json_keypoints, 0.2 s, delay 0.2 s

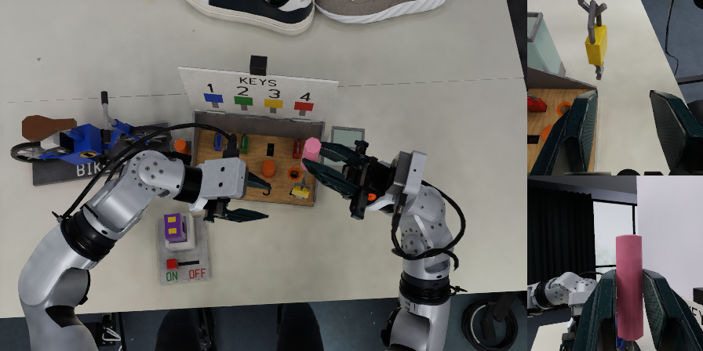R 302 -110 304, 29 82 49, 95 -33 -1, 18. L 280 -49 163, -12 -87 -48, -99 13 1, 38. Camera 133 -46 835, 27 -1 -96, -3 -100 0
{"right": {"points": [267.2, -208.8, 245.0, 284.2, -103.9, 303.8, 319.9, -116.2, 303.3]}, "left": {"points": [294.2, 55.2, 220.8, 250.8, -45.0, 163.1, 308.3, -52.7, 162.4]}}

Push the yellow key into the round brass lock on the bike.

{"right": {"points": [270.8, -206.7, 239.3, 284.3, -102.9, 298.7, 303.8, -107.0, 298.2]}, "left": {"points": [298.9, 53.1, 226.3, 255.7, -46.3, 167.4, 312.7, -54.1, 166.9]}}
